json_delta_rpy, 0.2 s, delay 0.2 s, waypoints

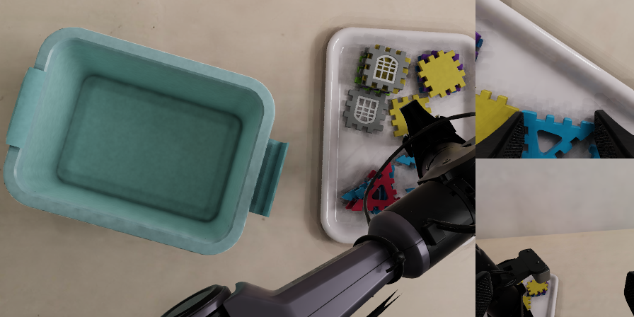R 188 -281 225, 99 11 -12, 9 -99 -12, 100. L 309 -185 21, 17 -26 -95, -82 -57 1, 52. Camera 264 103 729, 5 -6 -100, 3 -100 7

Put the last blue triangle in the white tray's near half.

{"right": {"position": {"x": 0.0, "y": -0.1, "z": 0.2}, "rotation": {"roll": -0.1, "pitch": -0.1, "yaw": 0.0}}, "left": {"position": {"x": -1.5, "y": -5.3, "z": 5.6}, "rotation": {"roll": -0.6, "pitch": -0.8, "yaw": -0.1}, "grip": 0.45}}
